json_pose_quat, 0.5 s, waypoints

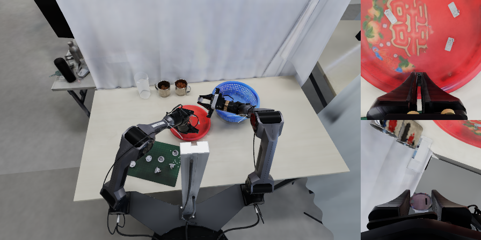R 462 -114 169, 49 85 -20, -84 39 -39, 33. L 343 -20 49, 19 -11 -97, -40 -91 2, 8. Camera -161 35 972, 53 -3 -85, -6 -100 0
{"right": {"position": [0.462, -0.114, 0.169], "rotation": [0.601, -0.517, 0.576, 0.200], "gripper": 0.033}, "left": {"position": [0.343, -0.020, 0.049], "rotation": [0.034, 0.972, -0.204, 0.107], "gripper": 0.008}}

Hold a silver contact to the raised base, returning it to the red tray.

{"right": {"position": [0.461, -0.093, 0.137], "rotation": [0.595, -0.516, 0.584, 0.197], "gripper": 0.000}, "left": {"position": [0.375, -0.018, 0.120], "rotation": [0.144, 0.955, -0.226, 0.127], "gripper": 0.000}}
